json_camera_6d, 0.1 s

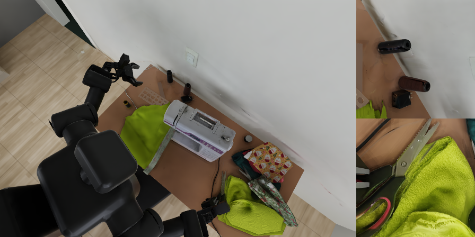R 217 481 961, 49 0 87, 45 85 -25, 11. L -216 -261 1002, 78 -1 62, 25 92 -30, 107. Camera 1080, 0 -29 -96
{"right": {"position": [0.217, 0.481, 0.961], "rotation": [0.744, -0.520, -0.421, 0.453, 0.854, -0.255], "gripper": 0.011}, "left": {"position": [-0.216, -0.261, 1.002], "rotation": [0.569, -0.385, -0.727, 0.247, 0.923, -0.295], "gripper": 0.107}}

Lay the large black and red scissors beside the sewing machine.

{"right": {"position": [0.218, 0.475, 0.940], "rotation": [0.739, -0.522, -0.426, 0.455, 0.853, -0.257], "gripper": 0.000}, "left": {"position": [-0.216, -0.261, 1.002], "rotation": [0.569, -0.385, -0.727, 0.247, 0.923, -0.295], "gripper": 0.107}}
